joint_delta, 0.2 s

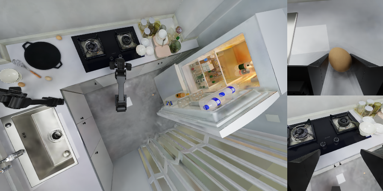R joints 0 70 73 -45 0 0, 350 -306 280, 75 -1 -66, 0 -100 1, 86. L joints 73 88 28 7 -20 -23, 40 630 19, -15 64 -75, 98 22 -1, 42. Camera -12 -295 1115, 6 -26 -96, -3 -97 26

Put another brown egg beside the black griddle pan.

L491461521438497496496
